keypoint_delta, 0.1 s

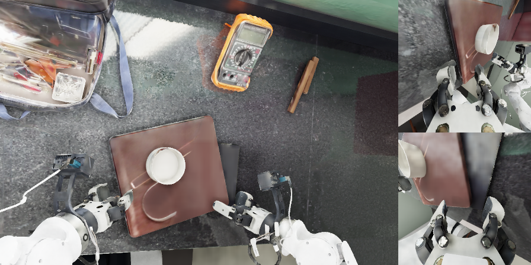R 447 806 -163, -47 81 35, 86 50 -1, 85. L 182 775 -126, 69 67 26, 68 -73 7, 40. Camera 840, 42 91 0, 91 -42 0

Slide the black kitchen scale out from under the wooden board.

R500500500504502500497498500 L496502500494506503499498501
